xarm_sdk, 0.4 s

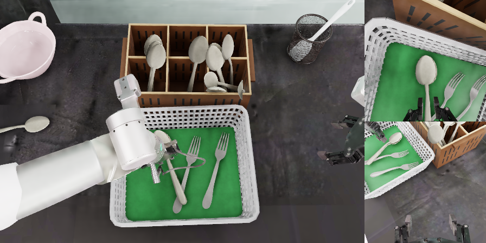R 442 -279 162, 31 57 -76, 88 -47 0, 66. L 434 55 60, 23 -14 -96, 37 -90 22, 20. Camera 152 4 873, 41 2 -91, 2 -100 -1
right.set_servo_cartesian([441.8, -278.5, 162.3, -180.0, -40.3, 61.7])
right.set_gripper_position(803)
left.set_servo_cartesian([434.2, 54.8, 59.8, 167.2, -9.0, 24.1])
left.set_gripper_position(237)

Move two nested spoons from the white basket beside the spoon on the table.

right.set_servo_cartesian([441.7, -278.4, 162.2, -179.8, -40.3, 61.7])
right.set_gripper_position(815)
left.set_servo_cartesian([438.6, 48.5, 29.5, 167.8, -7.6, 24.2])
left.set_gripper_position(235)
